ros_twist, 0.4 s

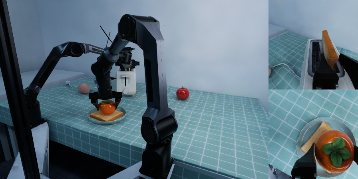R 192 25 57, 36 18 -91, 48 -88 2, 77. L 547 113 191, 84 44 -33, 47 -88 2, 40. Camera -426 -435 371, 85 44 -29, 46 -89 0

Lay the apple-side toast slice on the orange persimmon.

right_twist: {linear: {x: -0.001, y: 0.001, z: 0.001}, angular: {x: 0.00, y: -0.01, z: 0.01}}
right_gripper: {position: 0.100}
left_twist: {linear: {x: 0.002, y: -0.003, z: 0.000}, angular: {x: 0.01, y: 0.00, z: 0.01}}
left_gripper: {position: 0.022}
